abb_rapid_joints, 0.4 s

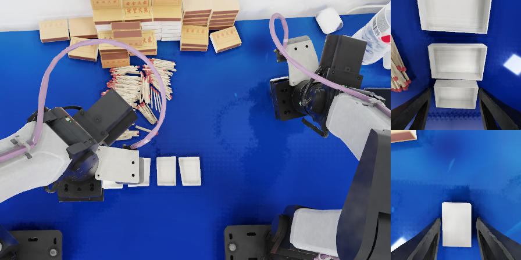R joints -13 86 29 -10 -11 -24, 278 -259 17, 41 11 -90, 24 -97 -1, 44. L joints -45 82 31 -39 0 45, 132 98 16, 1 0 -100, -100 0 -1, 60. Camera -2 0 852, 24 -10 -97, -3 -99 10
T_ROB_R: MoveAbsJ [-13.1,86.0,28.9,-10.2,-11.3,-24.3], vmax, fine, tool0;
T_ROB_R: g_MoveTo 44.1;
T_ROB_L: MoveAbsJ [-45.1,81.9,31.4,-39.1,-0.2,44.8], vmax, fine, tool0;
T_ROB_L: g_MoveTo 60.4;

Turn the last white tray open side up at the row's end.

T_ROB_R: MoveAbsJ [-12.8,86.3,29.1,-10.0,-10.5,-24.2], vmax, fine, tool0;
T_ROB_R: g_MoveTo 26.2;
T_ROB_L: MoveAbsJ [-44.9,81.6,31.5,-39.2,-0.1,45.5], vmax, fine, tool0;
T_ROB_L: g_MoveTo 61.6;
